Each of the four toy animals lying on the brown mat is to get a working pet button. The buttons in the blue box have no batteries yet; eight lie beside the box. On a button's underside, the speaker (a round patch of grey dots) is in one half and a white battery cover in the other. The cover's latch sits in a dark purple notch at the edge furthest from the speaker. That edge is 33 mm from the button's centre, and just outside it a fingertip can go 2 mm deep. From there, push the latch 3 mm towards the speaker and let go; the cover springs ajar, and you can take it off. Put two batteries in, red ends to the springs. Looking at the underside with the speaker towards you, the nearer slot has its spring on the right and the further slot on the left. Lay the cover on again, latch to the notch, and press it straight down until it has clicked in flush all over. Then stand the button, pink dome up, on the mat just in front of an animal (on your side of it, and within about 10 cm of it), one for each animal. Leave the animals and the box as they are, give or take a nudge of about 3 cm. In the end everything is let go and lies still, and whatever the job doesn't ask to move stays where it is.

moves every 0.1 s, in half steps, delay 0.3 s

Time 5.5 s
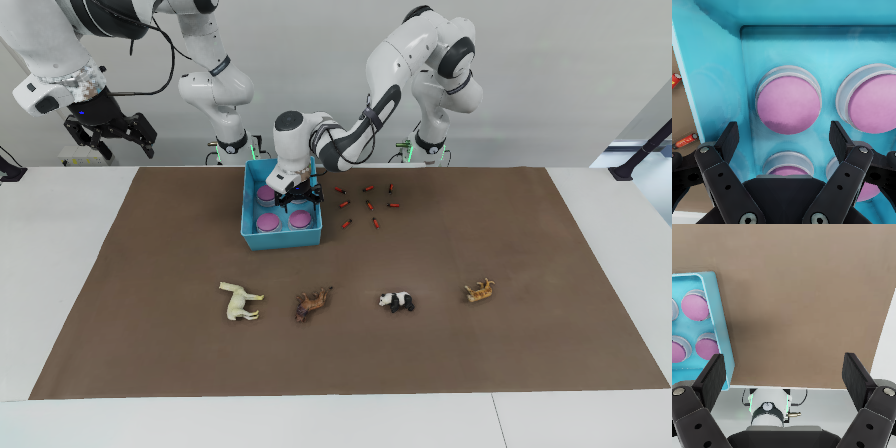C554 R390625381500600505400500494088e396581493 L475708409501600500401501488087e568601473

L498536498
L498536498
L498536498
L498536498
L498542498
L498548498
L498554500
L500560500
L502566500
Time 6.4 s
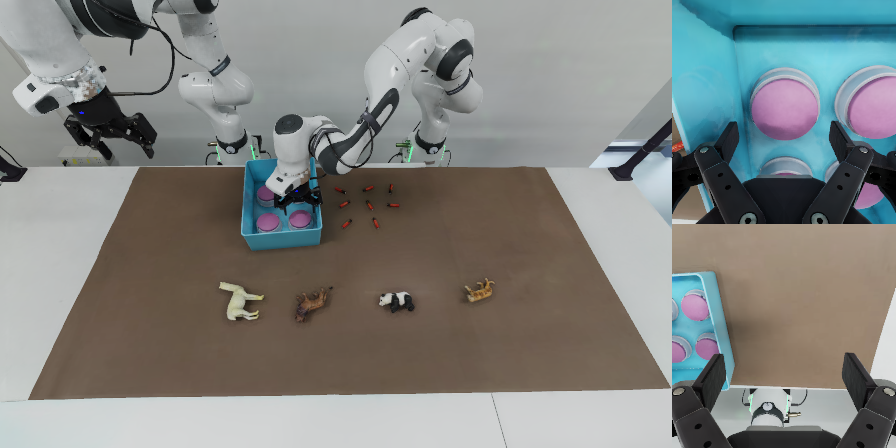C554 R390625381500600505400500494088e396581493 L474710409500600499401500488088e567602472

L504572502
L506572502
L506570502
L508570502
L508570504
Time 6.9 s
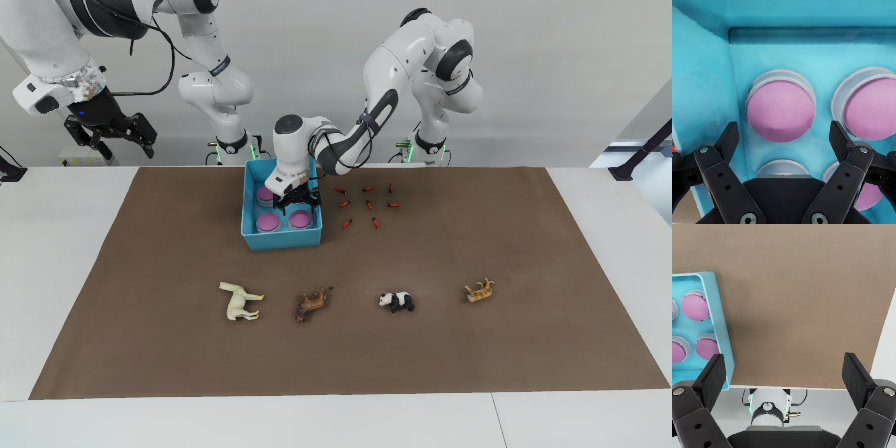C554 R390625381500600505400500494088e396581493 L473710408499600498401499488088e567602472

L508570504
L508570504
L510570504
L510570504
L510554504
L512538504
L516512504
L518486504
L518488504
L518488504
L510506504
L506524506
L504526508
L502534506
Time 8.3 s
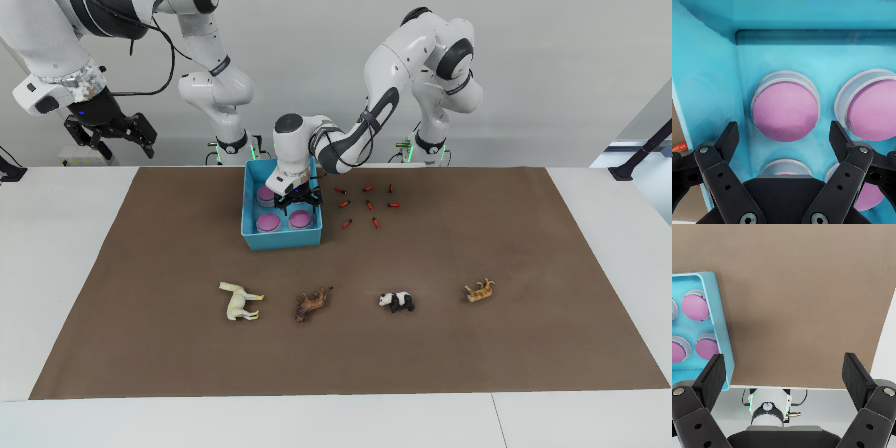C554 R390625381500600505400500494088e396581493 L474709408501600498401500488088e567601472

L502542506
L502548506
L502554506
L504560506
L504564508
L506570508
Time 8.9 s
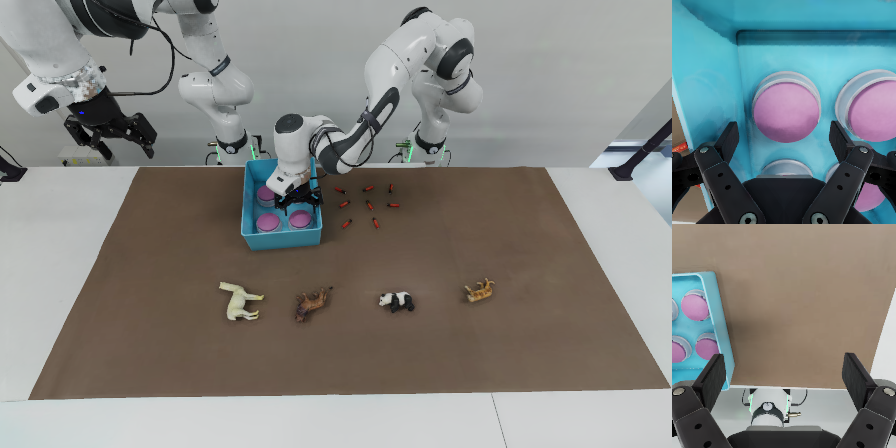C554 R390625381500600505400500494088e396581493 L474709408500600498401500488088e568601472

L508574508506500500500
L508574508506500500500
L510574508506500498500
L514574508508500498500
L514574508508500496500
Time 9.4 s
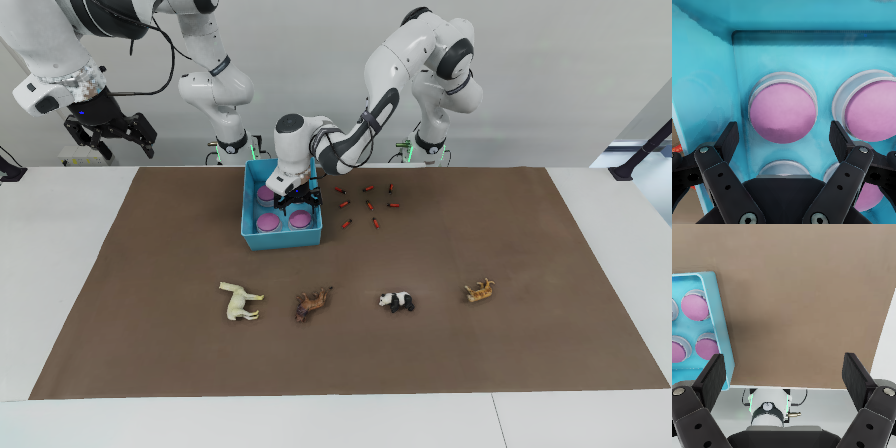C554 R390625381500600505400500494088e396581493 L473710408499600497401498488088e568601472

L514572508508500496500
L514572508508500496500
L514572508508500496500
L514572508508500496500
L516558510508500496500
L518542510508500496500
L520514510508500496500
L522486510508500496500
L524488510508500496500
L520488508508500498500
L512506508506500500500
L510526510506500502500
L508528510508502502500
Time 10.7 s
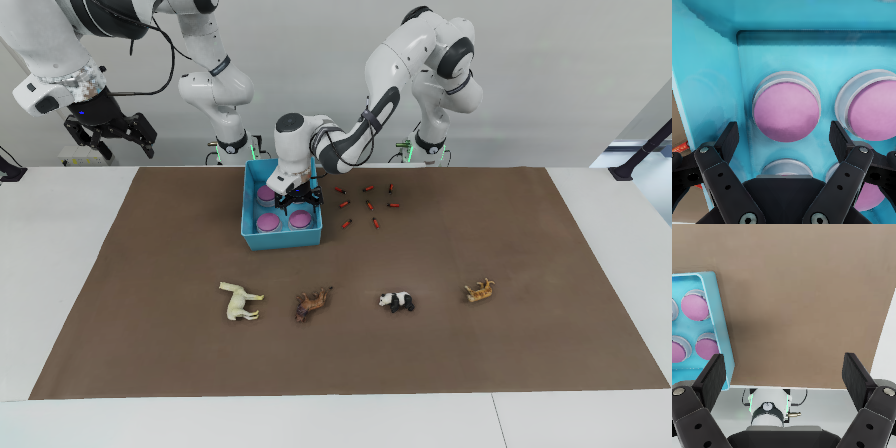C554 R390625381500600505400500494088e396581493 L475709408500600497401500488087e568601473

L508538510508500500500
L510542508508500500500
L510550508508500500500
L510556508508500500500
L510562508508500500500
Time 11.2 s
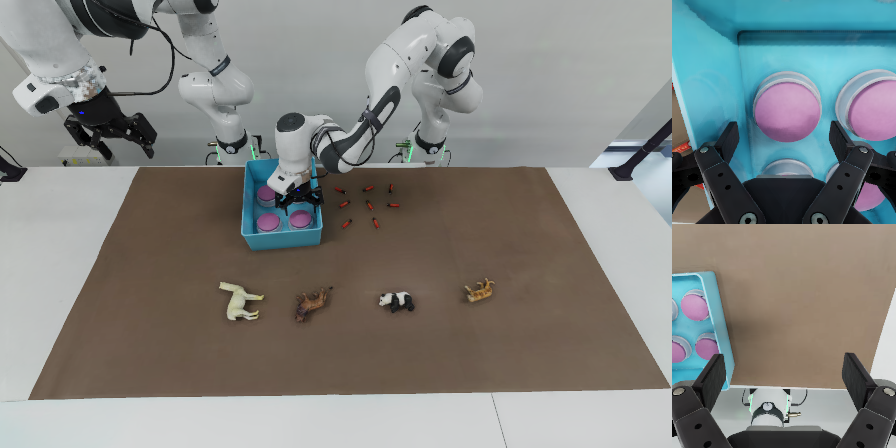C554 R390625381500600505400500494088e396581493 L475709408500600497401500488087e568600473

L510568508508500500500
L510572508508500500500
L512578508508500500500
L512578508508500498500
L514578510508500498500
L514578510508500498500
L516576510508500498500
L516576510508500498500
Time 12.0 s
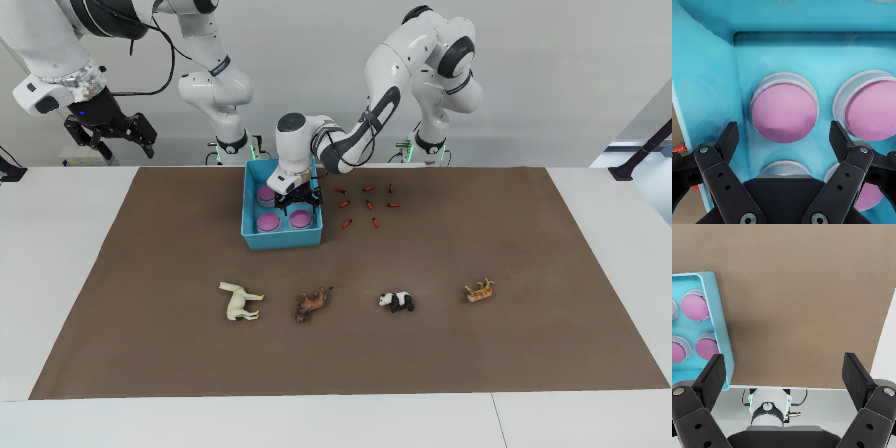C554 R390625381500600505400500494088e396581493 L474709408499600496401498488088e568600473

L516576510510500496500
L518576510510500496500
L518576510510500496500
L518560510510500496500
L520544510510500496500
L524516512510500496500
L526486513510500496500
L526486513510500496500
L524488510508500498500
L516508510508502500500
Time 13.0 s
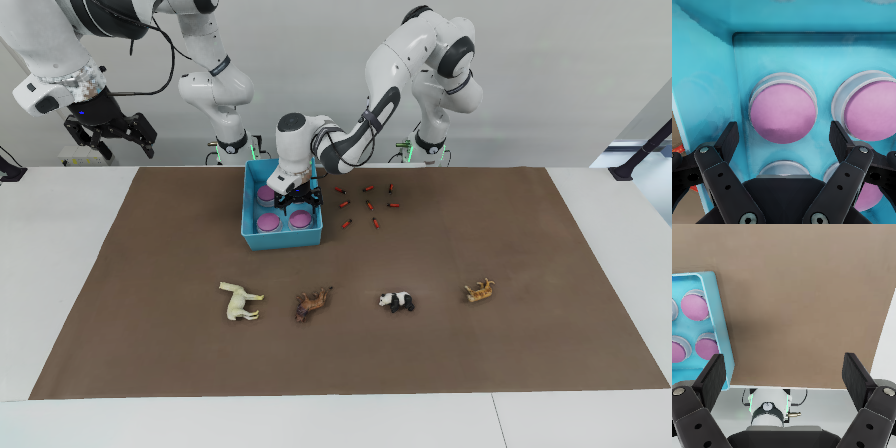C554 R390625381500600505400500494088e396581493 L474709408498600496401498488087e568600473

L514528510508502500500
L514530510508502500500
L514540510508502500500
L512546508508502500500
L512550506508502500500
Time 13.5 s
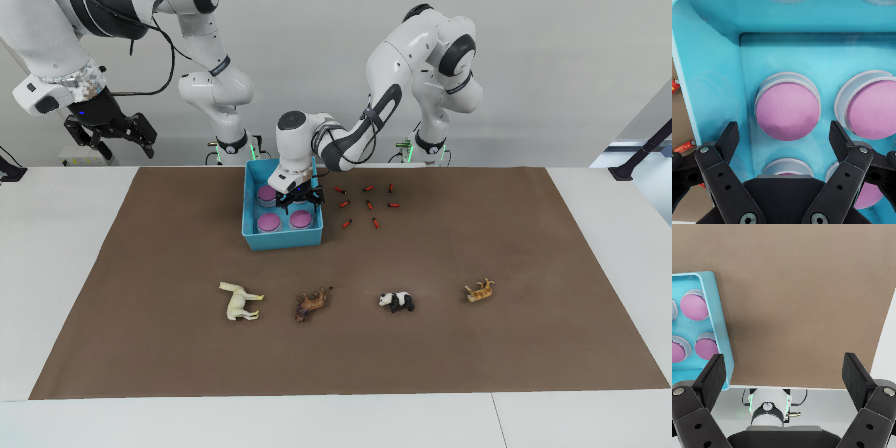C554 R390625381500600505400500494088e396581493 L475708408500600496401499488087e569600474

L512554506508502500500
L512560506508502500500
L512566506508502500500
L512568506508502500500
L514572508508502498500
L514578508508502498500
L516578508508502498500
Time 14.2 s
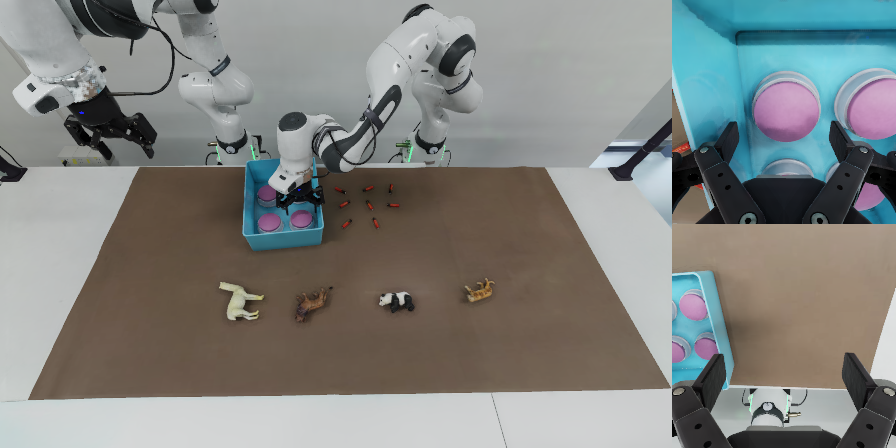C554 R390625381500600505400500494088e396581493 L475709408499600496401499488088e569600474

L516578508508502498500
L516578508510500498500
L518578508510500498500
L518578508510500498500
L518578508510500498500
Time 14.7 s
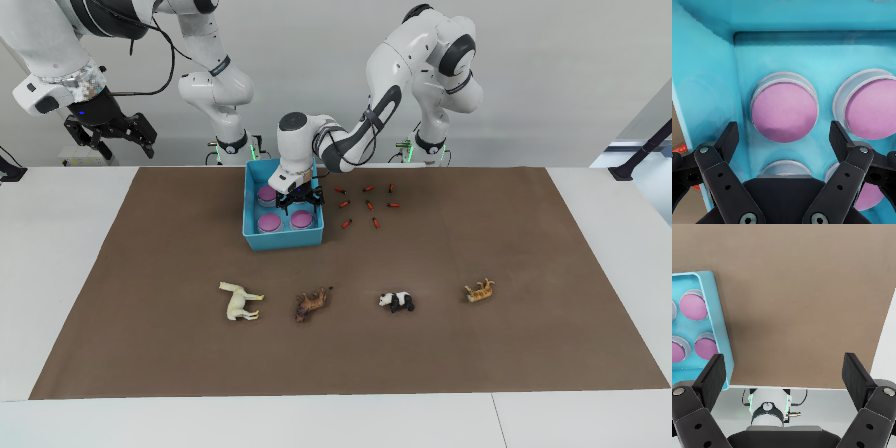C554 R390625381500600505400500494088e396581493 L475709408499600496401498488088e569600474

L518578508510500498500
L518578508510500498500
L518578508510500498500
L514546508510500496500
L510514506510500498500
L506488504510500496500
L504462504510500496500
L500460502508476498500
L494462504508452502500
L492474508506430504500
L492484510506418504500
L492490510508412502500
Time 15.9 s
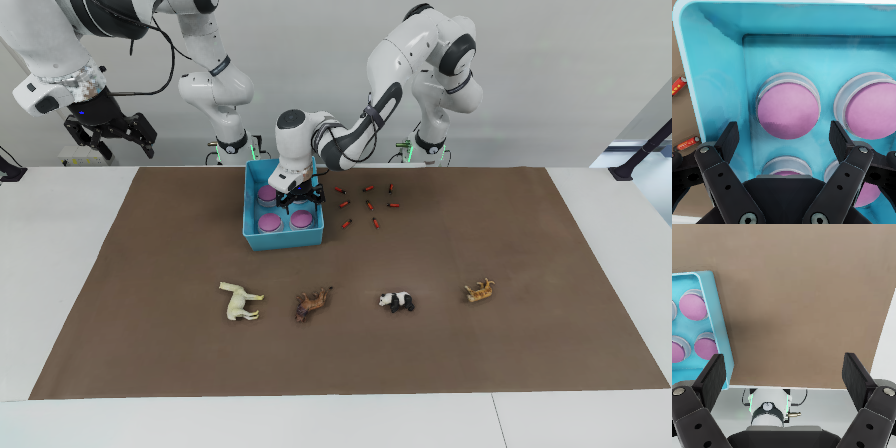C554 R390625381500600505400500494088e396581493 L476706407501600497402500482087e569599474

L492492510508412502500
L490492508508410502500
L488492508506410504500
L488490508506410504500
L488490508506410504500
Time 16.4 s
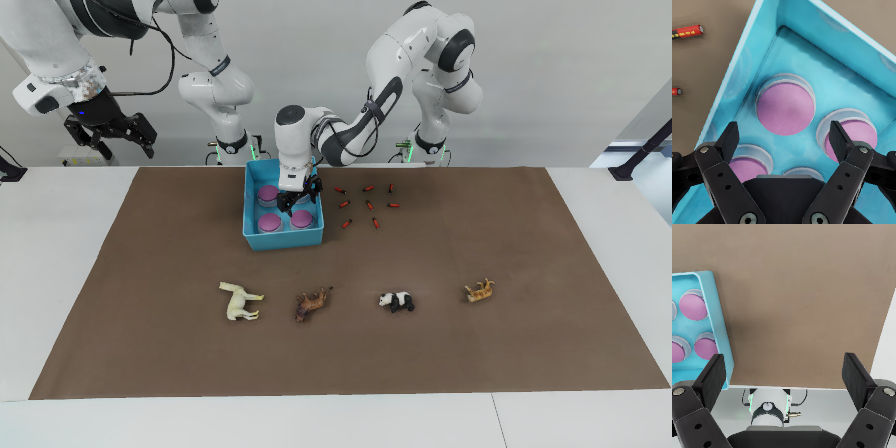C554 R390625381500600505400500494088e396581493 L476703407501600497424499435087e568599476

L488490508506410504500
L488490508508410502500
L490492508508438502500
L490496508508466502500
L490498508508484502500
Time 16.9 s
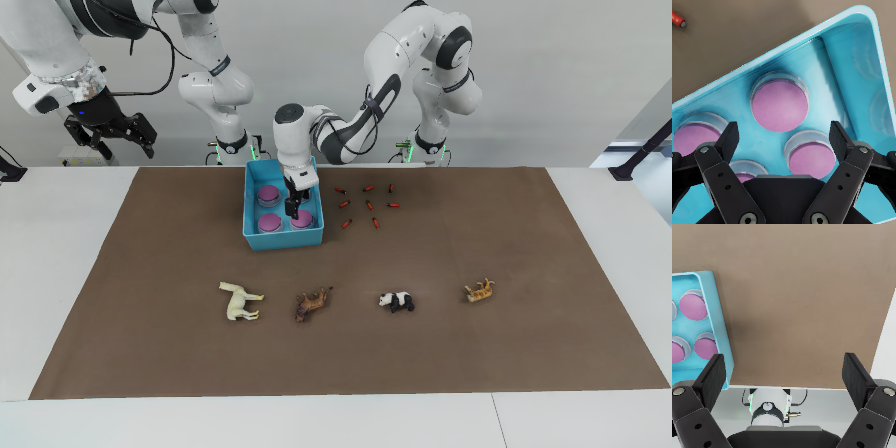C554 R390625381500600505400500494088e396581493 L475702407501600496474497404087e566598478

L490500510508492502500
L490500510508496502500
L490502512508498502500
L490502508506498502500
L492504504
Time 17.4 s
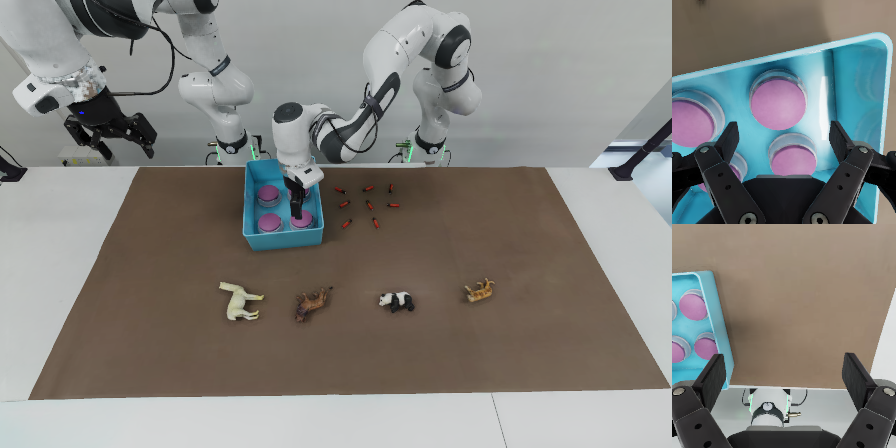C554 R390625381500600505400500494088e396581493 L475701407501600497494497400087e566598478

L494504500
L496506498
L496506496
L496506496
L498504498
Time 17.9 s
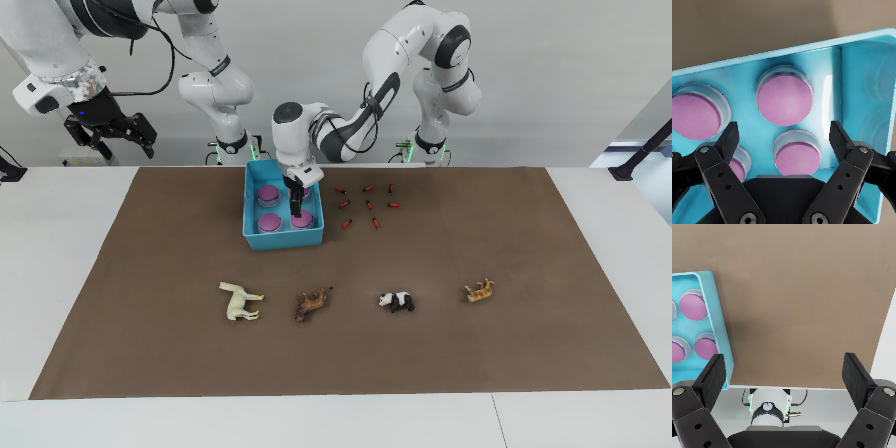C554 R390625381500600505400500494088e396581493 L474700408500600500495500400087e565599478

hold
hold
hold
hold
hold
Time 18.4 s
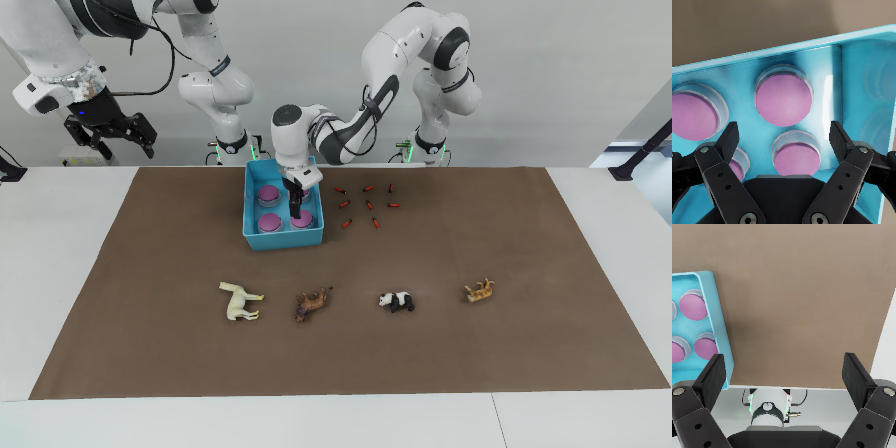C554 R390625381500600505400500494088e396581493 L474701408500600500495500400087e565599478

hold
L502516500
L504534500
L506554502
L506568500
L506570500
L506564500
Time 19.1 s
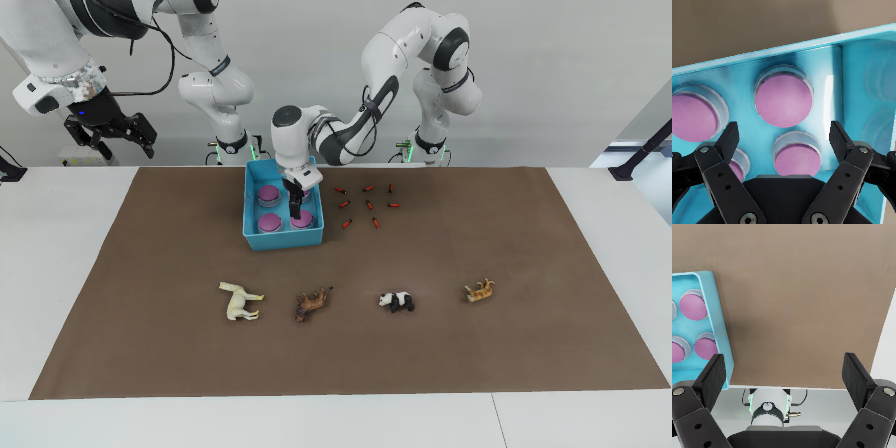C554 R390625381500600505400500494088e396581493 L474703408501600501495501400087e564600477

L506550500
L504540500
L504526498
L504514498
L504508498
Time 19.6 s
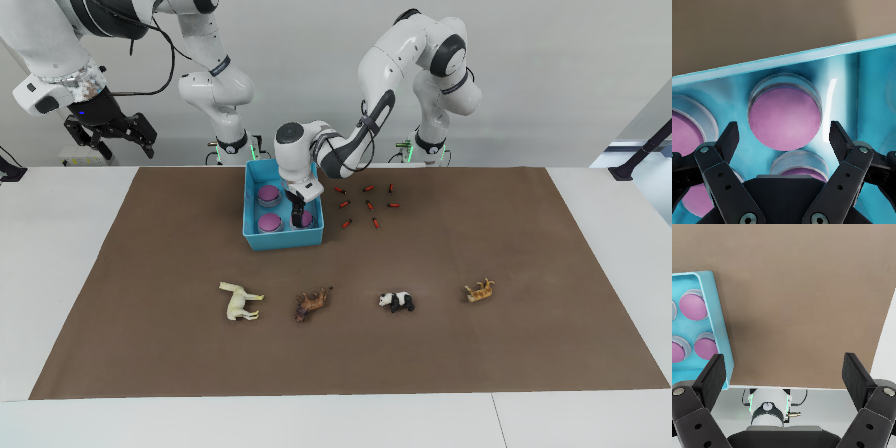C554 R390625381500600505400500494088e396581493 L475714408501600502495502400087e563603475

L504506498
L504504498
L504504498
L504514500
L506520500
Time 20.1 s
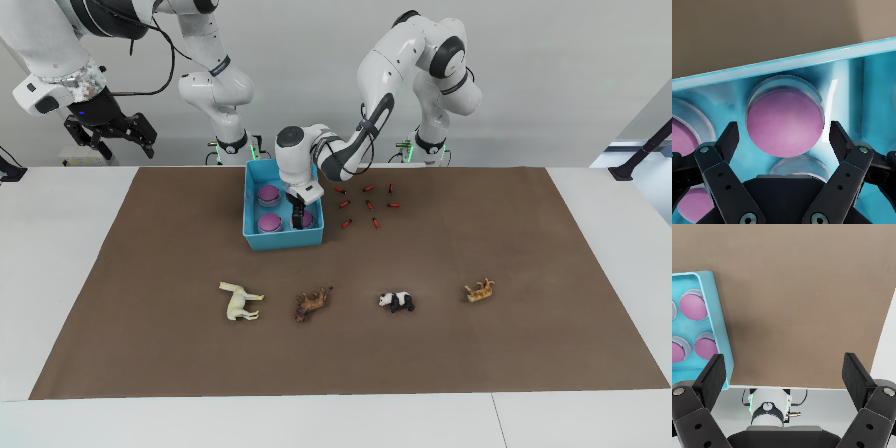C554 R390625381500600505400500494088e396581493 L475716408500600502495502400087e562603474

L506526500
L504528498
L502522496
L500514494
L500508494
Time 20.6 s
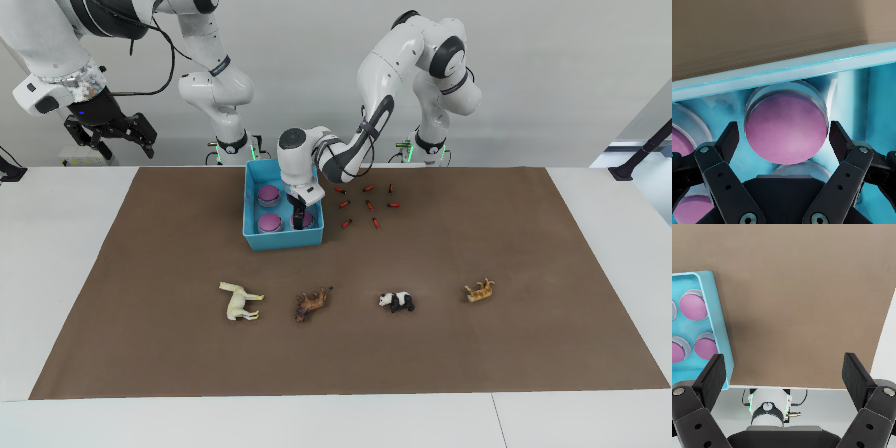C554 R390625381500600505400500494088e396581493 L475718408500600501495501400087e562603474

L500502494
L500502494
L500502494
L500502496
hold
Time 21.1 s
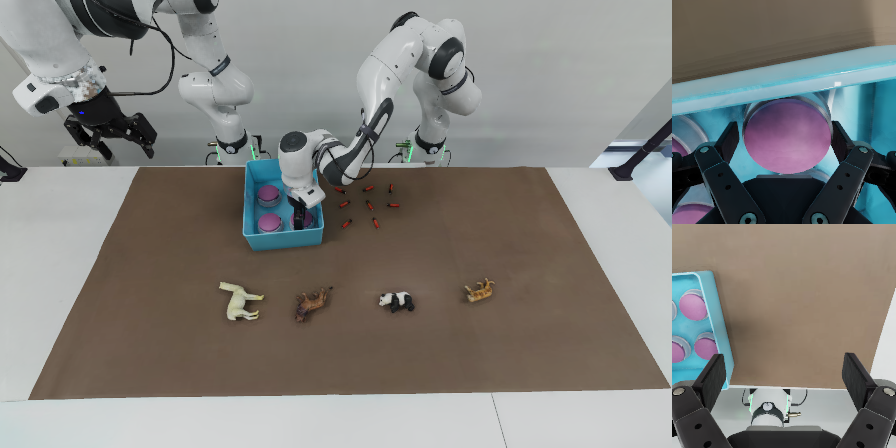C554 R390625381500600505400500494088e396581493 L475721409500600501495501400087e562604474

hold
hold
hold
hold
hold
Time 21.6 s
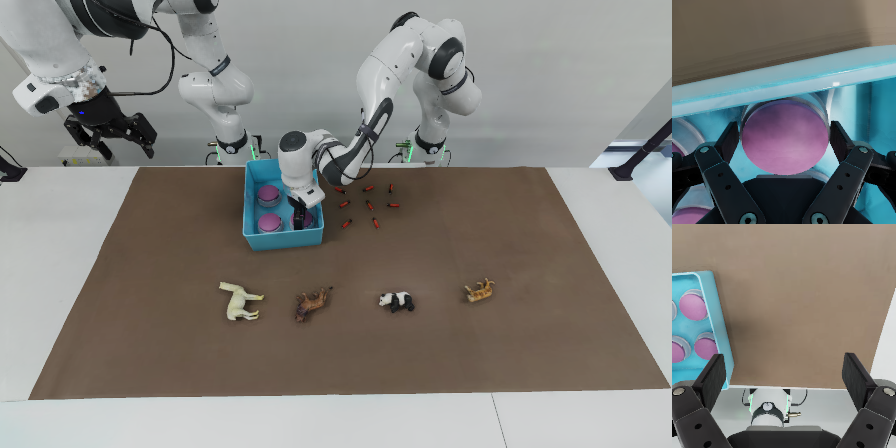C554 R390625381500600505400500494088e396581493 L475721408500600500494500400087e562604474

hold
L498498498500500500460
L498498498500500500460
L498498498500500500460
L498498500500500500460
L498498500500500500460
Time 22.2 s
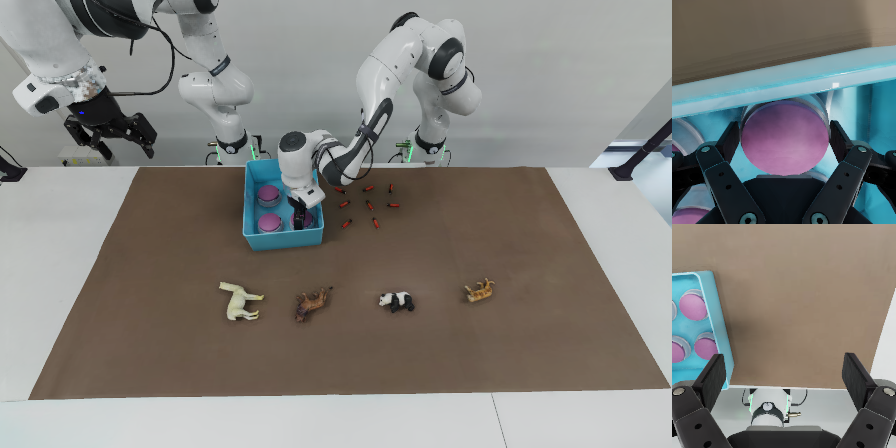C554 R390625381500600505400500494088e396581493 L475721408500600500495500400083e561604474

L498498500500500500460
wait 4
L500482500
L502466500
L502432502
L506404508
L510366520
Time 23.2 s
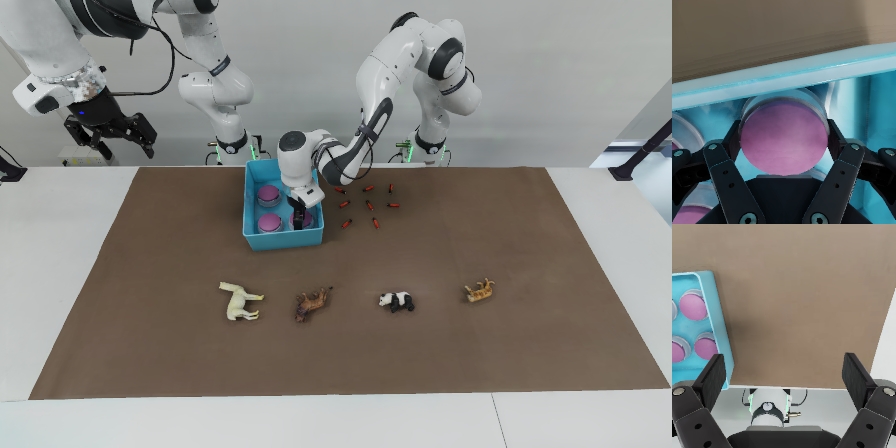C554 R390625381500600505400500494088e396581493 L475720407500600500495500400080e562604474

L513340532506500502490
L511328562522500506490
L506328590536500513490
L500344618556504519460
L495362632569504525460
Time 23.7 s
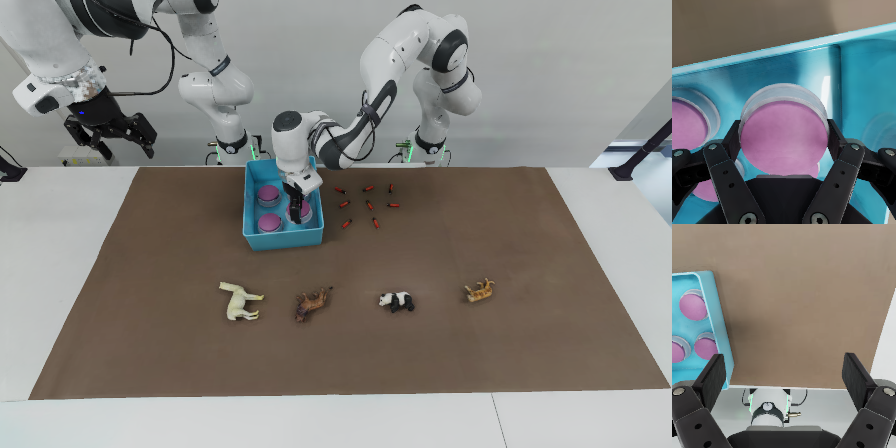C554 R390625381500600505400500494088e396581493 L474702407501600499495499400078e564600477

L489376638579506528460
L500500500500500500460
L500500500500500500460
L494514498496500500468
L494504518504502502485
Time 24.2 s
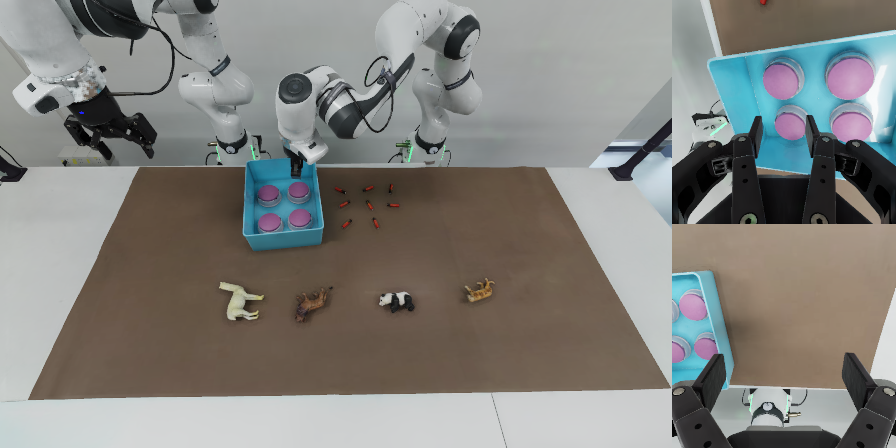C554 R390625381500600505400500494088e396581493 L474675426492595531496530405039e571594482

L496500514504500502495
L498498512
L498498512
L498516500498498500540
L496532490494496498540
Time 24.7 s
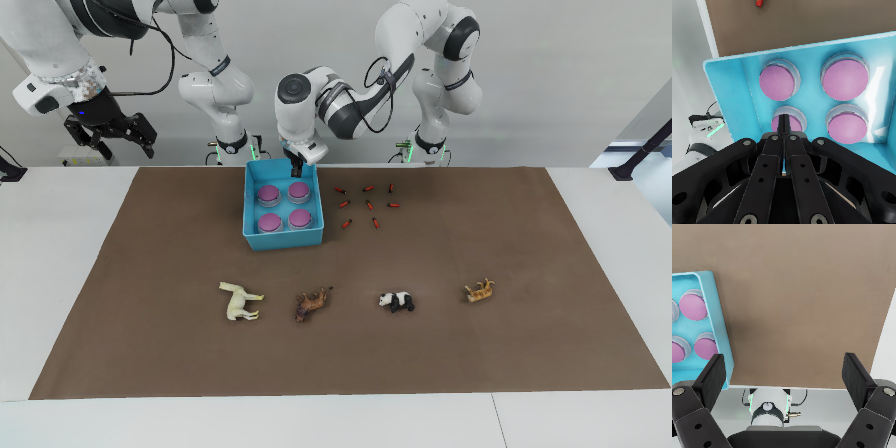C554 R390625381500600505400500494088e396581493 L474676425493596528497528404000e570595481

L497562470482492496540
L499586452472488489540
L499604444466484487540
L501608442462482487540
L503602450468484489533
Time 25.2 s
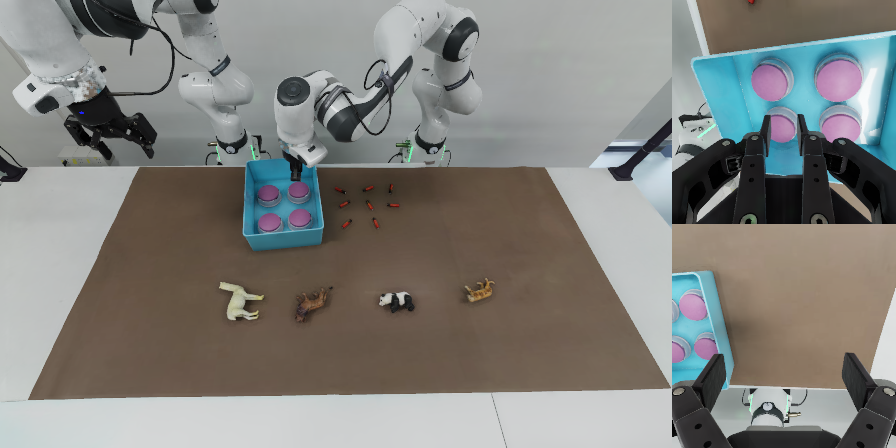C554 R390625381500600505400500494088e396581493 L473680422493597524500524403035e569595481

L507590458474488491520
L511574470484494494507
L512562476490496496500
L512540484494498498500
L510522488
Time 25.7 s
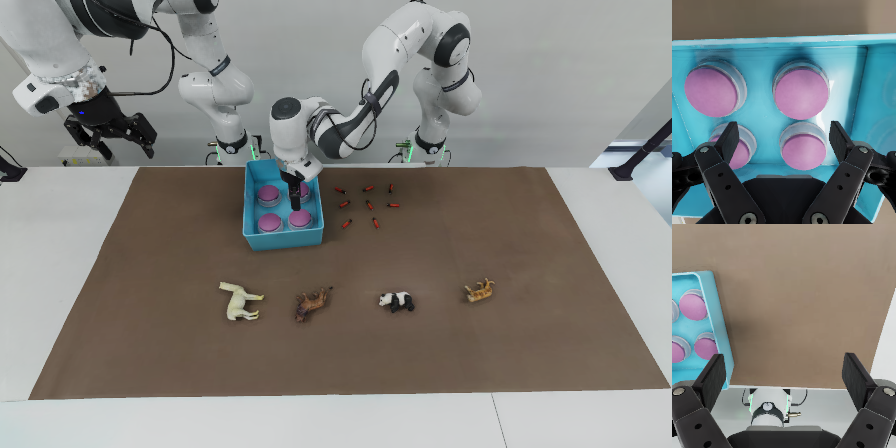C554 R390625381500600505400500494088e396581493 L471699413498600504511505401087e565598479

L510508492
L510502494
L510500494
L510500494
L508500498
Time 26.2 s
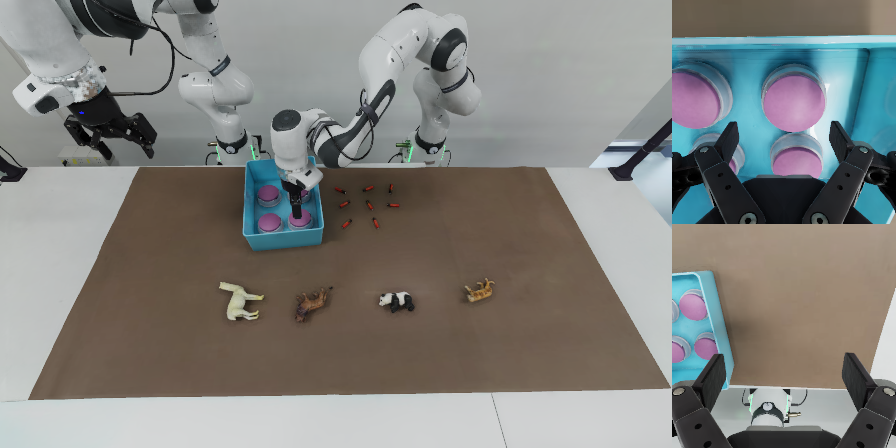C554 R390625381500600505400500494088e396581493 L472706411499600503512503401088e563600478

L508500500
L506498502
L506496502
L504494502
L504494502
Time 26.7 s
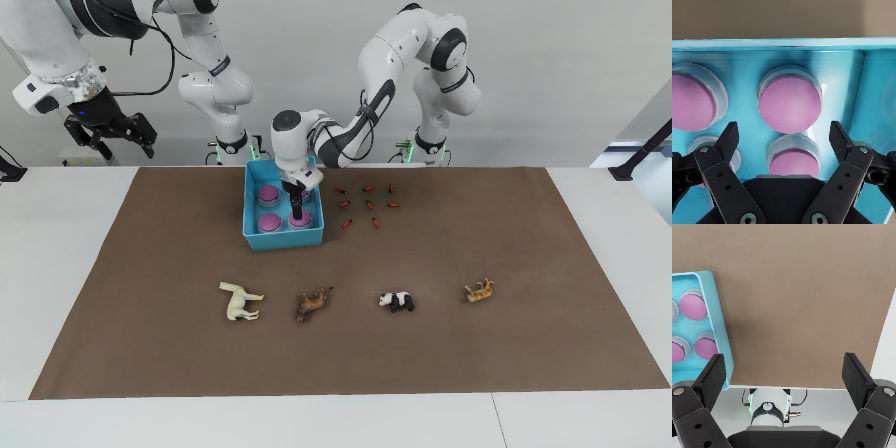C554 R390625381500600505400500494088e396581493 L472706410500600501512501401088e563600478

L502496502
hold
hold
hold
hold
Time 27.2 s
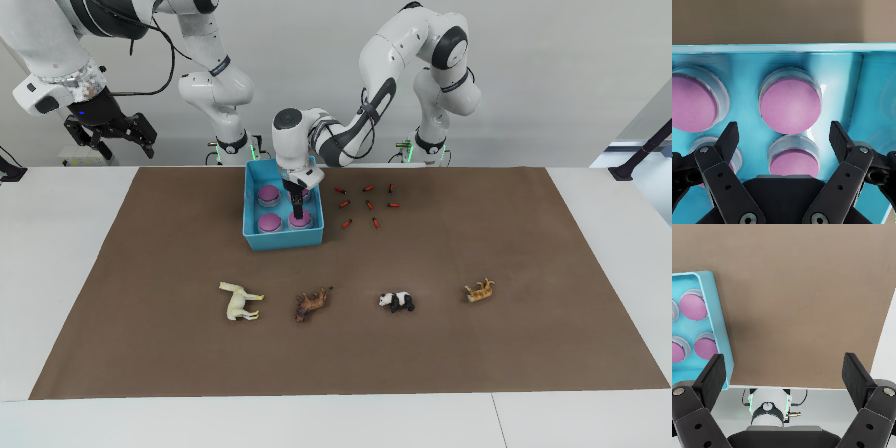C554 R390625381500600505400500494088e396581493 L473705411500600501512501401088e564599478

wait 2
L500520494
L502538488
L500552486
L498562486
L494560490
L492554492
L492538494
